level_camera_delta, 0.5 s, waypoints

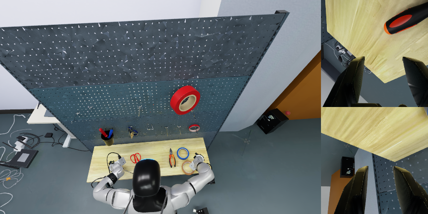R 289 1093 396, 32 82 48, -72 -12 68, 30. L -383 1105 335, -46 83 32, 46 53 -71, 47. Camera 1198, -1 77 63, 100 1 0

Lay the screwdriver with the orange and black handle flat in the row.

R502499500500501500501 L533509508452554496499
